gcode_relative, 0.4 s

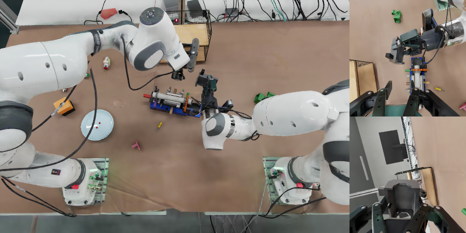R 424 -112 213, 99 0 -14, -13 20 -97, 67. L 409 7 315, 9 -28 -96, -97 21 -15, 43. Camera -57 34 1055, 33 2 -94, -1 -100 -2

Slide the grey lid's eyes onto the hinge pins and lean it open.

T1 G91 G1 X-8.1 Y17.5 Z7.4 A-9.4 B-5.0 C1.6 S26.9
T2 G91 G1 X0.0 Y0.0 Z0.0 A0.0 B0.0 C0.0 S43.5
